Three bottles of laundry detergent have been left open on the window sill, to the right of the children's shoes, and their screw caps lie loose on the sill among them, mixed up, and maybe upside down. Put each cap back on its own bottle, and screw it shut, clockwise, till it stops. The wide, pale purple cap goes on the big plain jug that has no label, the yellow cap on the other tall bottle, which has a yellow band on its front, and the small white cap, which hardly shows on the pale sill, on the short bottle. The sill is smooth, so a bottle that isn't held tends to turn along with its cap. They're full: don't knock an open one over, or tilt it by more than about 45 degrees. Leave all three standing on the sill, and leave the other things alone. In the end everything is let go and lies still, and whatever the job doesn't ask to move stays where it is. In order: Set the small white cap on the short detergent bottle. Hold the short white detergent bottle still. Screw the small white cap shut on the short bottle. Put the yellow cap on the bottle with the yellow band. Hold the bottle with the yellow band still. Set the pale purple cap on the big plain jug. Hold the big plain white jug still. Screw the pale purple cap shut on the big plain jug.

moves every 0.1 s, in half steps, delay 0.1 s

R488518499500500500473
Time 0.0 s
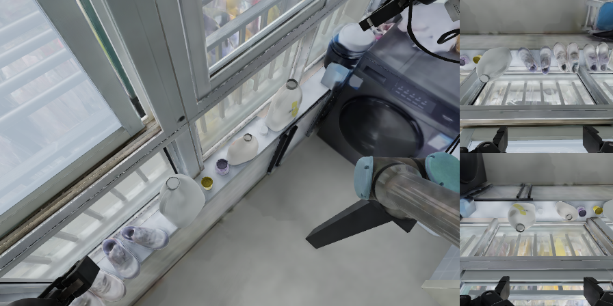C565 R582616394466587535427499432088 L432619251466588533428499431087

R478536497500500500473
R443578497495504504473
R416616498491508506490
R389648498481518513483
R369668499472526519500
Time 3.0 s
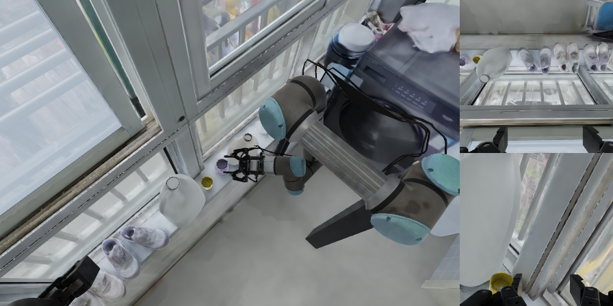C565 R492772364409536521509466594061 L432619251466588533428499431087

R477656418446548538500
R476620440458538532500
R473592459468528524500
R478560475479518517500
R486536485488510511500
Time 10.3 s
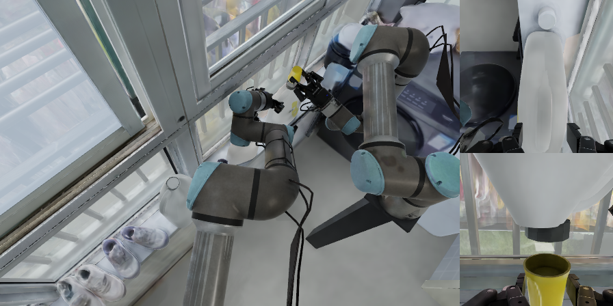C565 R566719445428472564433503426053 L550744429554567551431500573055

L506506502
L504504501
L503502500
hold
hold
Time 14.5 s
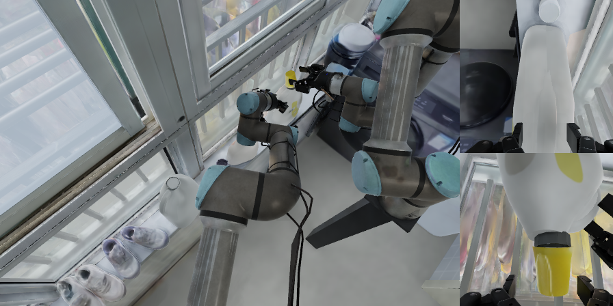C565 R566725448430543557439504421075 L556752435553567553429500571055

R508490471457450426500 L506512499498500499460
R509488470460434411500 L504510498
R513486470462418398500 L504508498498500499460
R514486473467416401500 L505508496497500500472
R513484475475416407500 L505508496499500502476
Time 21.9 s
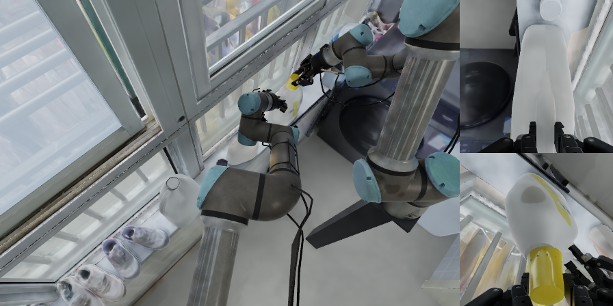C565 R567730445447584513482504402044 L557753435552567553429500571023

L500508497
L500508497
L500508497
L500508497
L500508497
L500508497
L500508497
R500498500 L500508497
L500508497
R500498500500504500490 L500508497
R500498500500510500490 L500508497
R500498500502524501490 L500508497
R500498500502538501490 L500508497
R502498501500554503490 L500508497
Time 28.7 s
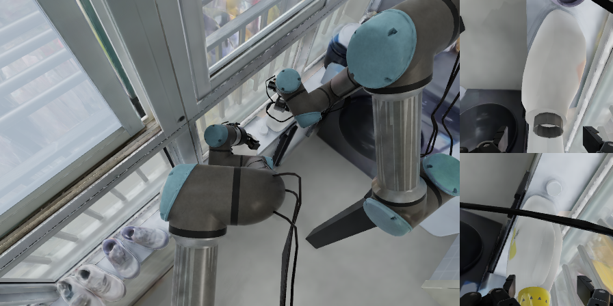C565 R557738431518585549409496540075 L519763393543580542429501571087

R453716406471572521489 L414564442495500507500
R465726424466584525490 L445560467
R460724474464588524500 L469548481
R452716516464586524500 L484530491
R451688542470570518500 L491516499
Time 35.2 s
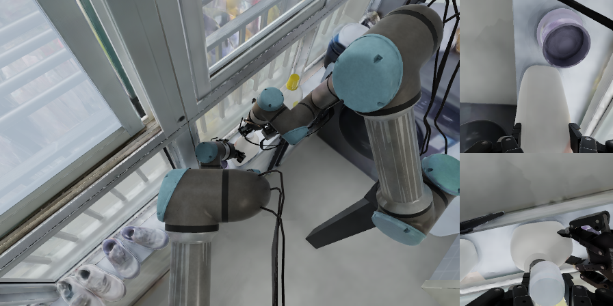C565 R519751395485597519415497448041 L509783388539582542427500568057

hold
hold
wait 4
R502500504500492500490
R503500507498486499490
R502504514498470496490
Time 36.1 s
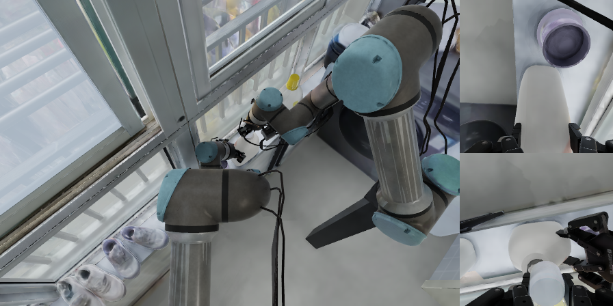C565 R519751394485597518416497446041 L509783388539582542427500568057

R503508519497456493490
R502514521497456493490
R502522518497458493490
R502532511498470496490
R503538507498482499490
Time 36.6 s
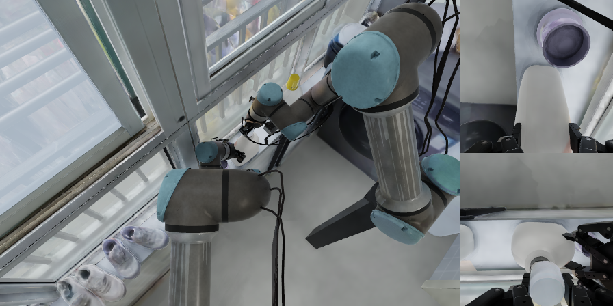C565 R519753397484598514427498431041 L509783388539582542427500568057

R502542504498490499490
R500544503
R502540501
R502538497
R501530496
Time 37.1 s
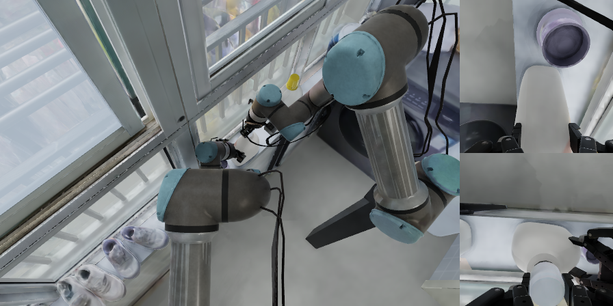C565 R519758398484598513432498427041 L509783388539582542427500568056

R501522496
R500514497
R500510497
R500506497
R500504497
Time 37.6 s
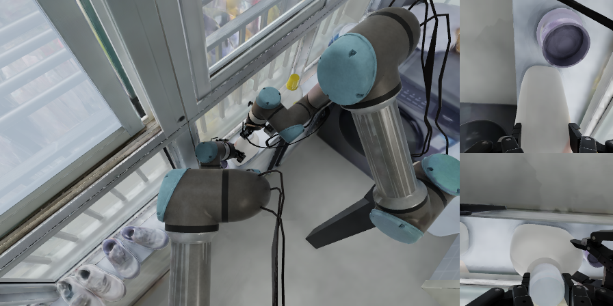C565 R519761398484598512432498427041 L509783388539582542427500568057

R500502497
R500502497
R500502497
R500502497
R500502497
R500502497
R500502497
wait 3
R501502498
R501502498500506500490
R501502498500512500490
R501502498500528500490
R501502498501540498490
R501500498501558498490
R503500500501572498490
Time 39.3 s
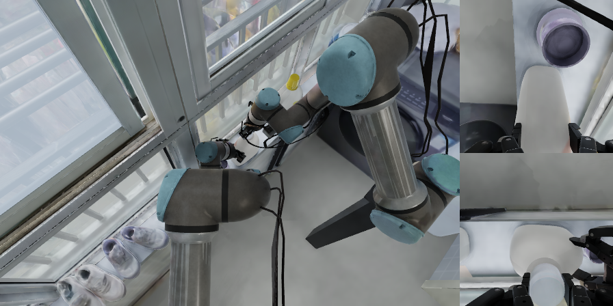C565 R519761398486598514425498434041 L509783388539582542427500568057

R503500500501584498490
R503502500500594497490
R503502500501600496490
R503502500501604496490
R503502500501604496490
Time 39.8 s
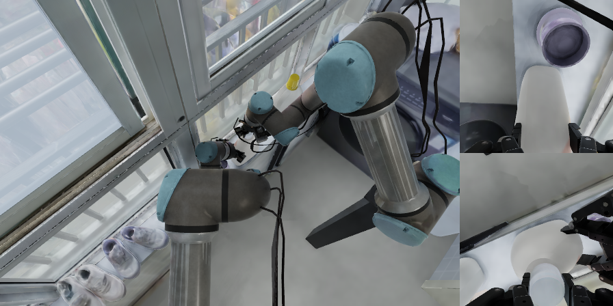C565 R519761398494598519404500472041 L509783389539582542427500568056

R503500500502606497490
R504500498502604497490
R504502498502602497490
R504502498502598497490
R504502498501592496490
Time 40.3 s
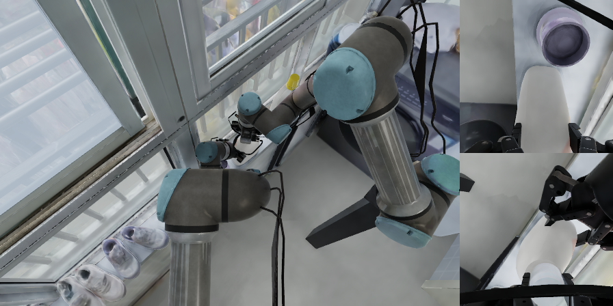C565 R520761398506598519403501526041 L509782389540582542427500568056

R504502498501584496490
R504502498500576497490
R504502498500560497490
R503500500501546498490
R502500501501530498490
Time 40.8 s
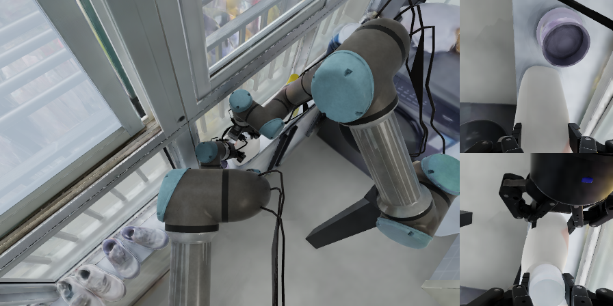C565 R520761397515598515422503563042 L509782389539582542427500569056

R502500501501518498490
R502500501501510498523
R502500501500504500523
R500490500500502500523
R498478499500500500523
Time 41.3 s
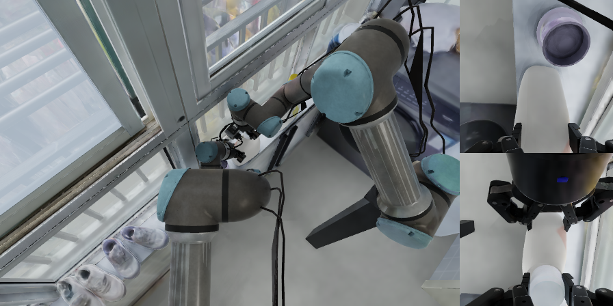C565 R520761397517598513429503571042 L509782389539582542427500569056

R497468498500500500522
R493460495500500500506
R495466497
R495476497
R497486498
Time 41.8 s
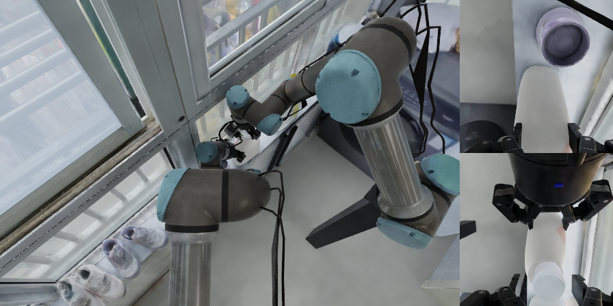C565 R519757397517598513430503571064 L509782389539582542427500568056

R497492500
R497494500
R497496500
R497496500
hold
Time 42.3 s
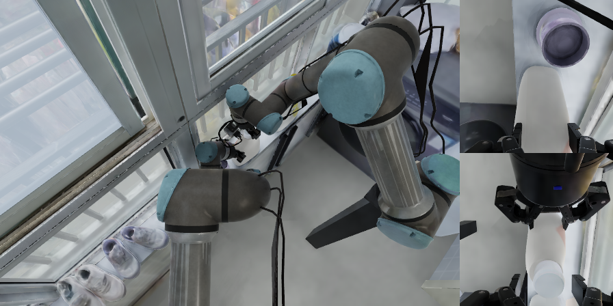C565 R519756396518598513430503571064 L509782389539582542427500568056

hold
hold
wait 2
R500502500500500500512 L500502500500500500532
R500502500500500500512 L500502500500500500532
R502500501500500500512 L491484491500500500532
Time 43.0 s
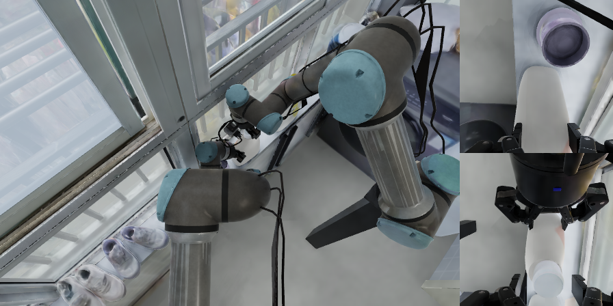C565 R519756397517598513429503571064 L509782389539582542427500568055

R502502501500500500512 L483468483500500500532
R502502501500500500505 L467432457500500500528
L453400435500500500512
R495496494503508507500 L451382395501498498500
R486492488506516516500 L452374364504496498500
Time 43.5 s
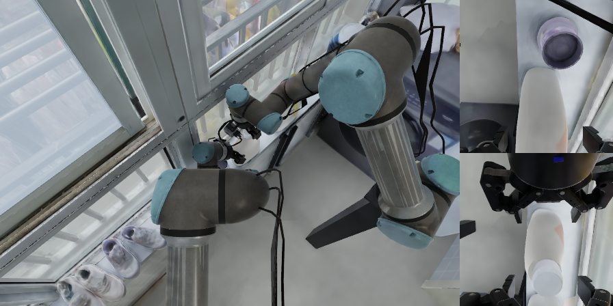C565 R519755397517598514429502571076 L506776384540582542427500569087

R459510469515542542500 L452372339506492495500
R430528453523566568500 L451370326509488494500
R406552439532588591500 L443368323513486492468
R391570429537602604500 L435368325514484490468
R390580423537610614500 L421368327514482490468
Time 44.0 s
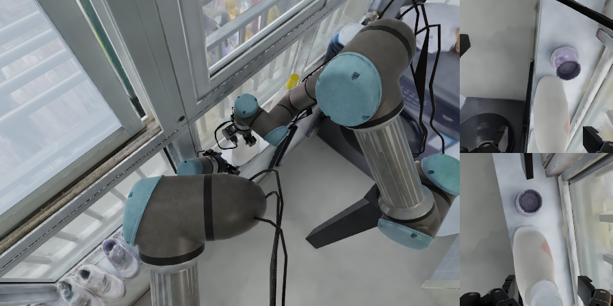C565 R511759392497598521451480585077 L498757362540579546424500565087

R394584421539614618500 L410372332515482489490
R405588419539616622500 L393380335517482490481
R416592414541618626500 L381388339518480488495
R434596413541618626500 L362406345518480488500
R451602410543616627500 L350420348518480488500
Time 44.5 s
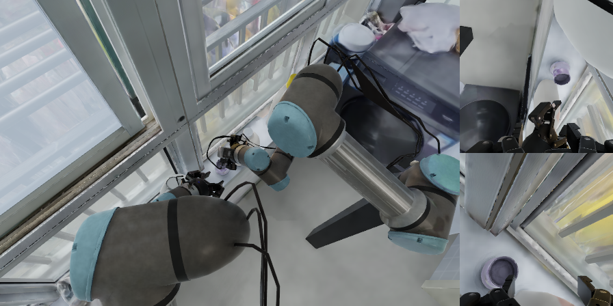C565 R495772382466577554525452584077 L484738337539573556419499558055

R474610408542614625500 L336448358518480488500
R492618407542612622500 L324472364518480488500
R509610418536600608500 L322504381518480488500
R518600429533586596500 L322530392518480488500
R519580452526566572500 L345552414514484490500
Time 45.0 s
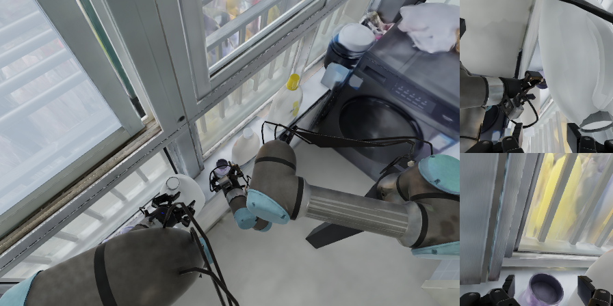C565 R490789370472540587589475539077 L459731316537565567413499549055

R516562474519548553500 L367562436513486492500
R511540488513530534500 L401562457511488495500
R506524495508518520500 L428558477508492496500
R504514498505510511500 L455542488505494496500
R501506498502504504500 L475528494
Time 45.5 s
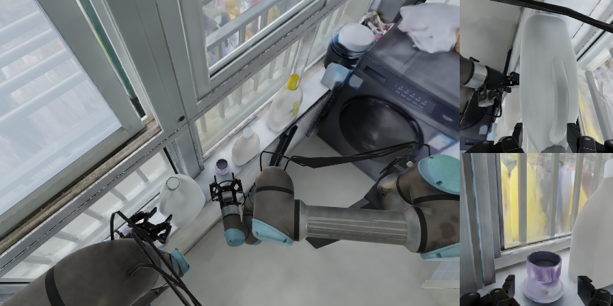C565 R492797366486525596599498515077 L441739307535559573410500543055

L486516495
L494510498
L497506498
L498504499
hold
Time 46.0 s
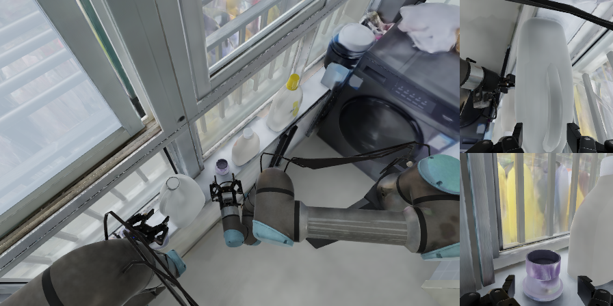C565 R492798366487524596599500513077 L438742307534558574409500542055

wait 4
R500504507 L497500505
R498506513 L496502509500502500500
R495512531 L491510520502504501500
R492520546 L488516531502506501500
R490524559 L493524541502506501500
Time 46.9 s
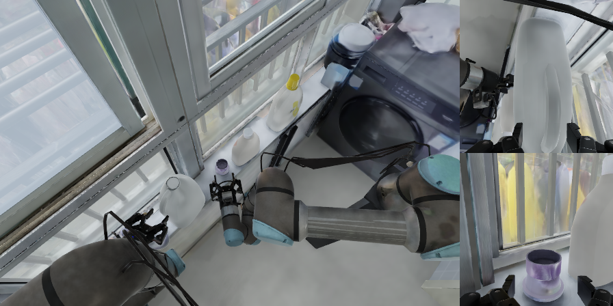C565 R492799367487524596599499514077 L437743308535558574409500542055

R490526566 L500530549500506500500
R490524566 L507532549
R492520563 L513534548
R493516551 L512528538
R495510538 L512522528
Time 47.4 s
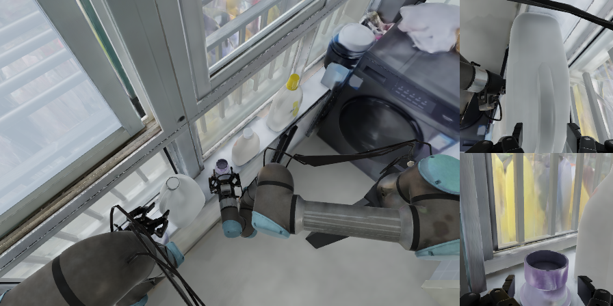C565 R490802376487524596599499514077 L437747314536557573410500545055

R497506525502500501460 L509514519500500500460
R499504516502500501460 L505508511500500500460
R499502509502500501460 L504504505500500500460
R499502504 L502502504
R500500503499500502460 L503500502500500500460
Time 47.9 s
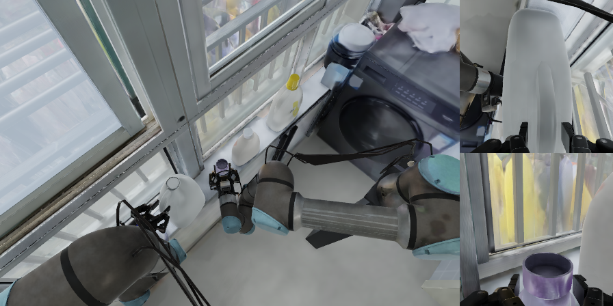C565 R490803380487524596599499514064 L438749317537557573411500545035

R502500501499500502460 L502500501500500500472
R502500501499500502460 L502500501500500500476
R500500500500500500460 L502500501500500500476
L503502500500500500476
L501502498
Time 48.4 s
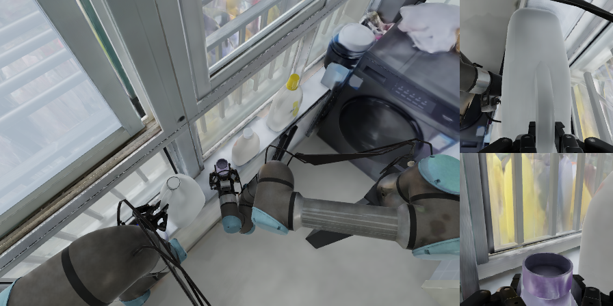C565 R490803380487524596599500514062 L438749317536557573410500545024

L501502498
hold
hold
R498486499501494498490
R498472496501486498490
R489438485506454492490
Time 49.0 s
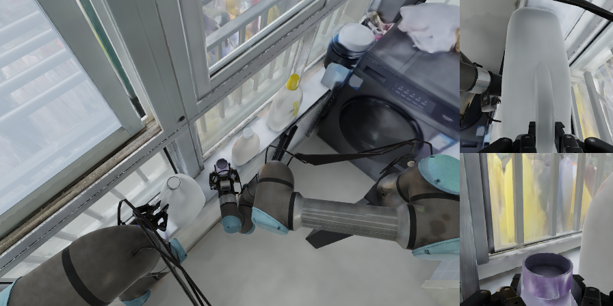C565 R490803380486524596599499514062 L438749317536557574410499545024

R478404472509422487490
R470376459523398467490
R465356446540384450490
R465344439560382435490
R464340433577384425490
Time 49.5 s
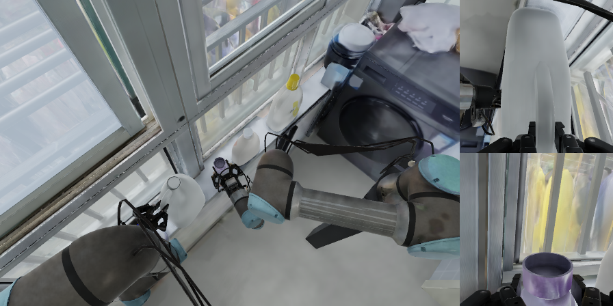C565 R486791377453523585585486551062 L438749317536557574410499545024

R466334430595394420490
R464332429608400422490
R463328428623414425490
R458324427633424432490
R454322426642438436490
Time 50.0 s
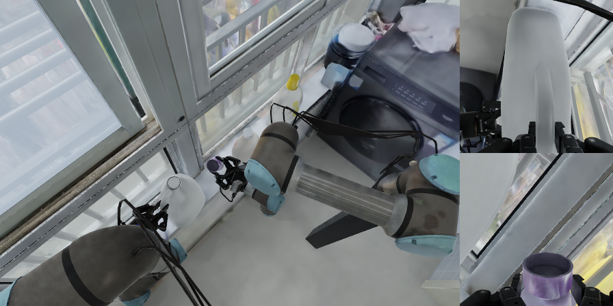C565 R481767367420515558533430564062 L438749317536557574410499545024

R451322427649450441490
R444326427655466442490
R438328425659478448490
R429338423662488450490
R422344423664496454490
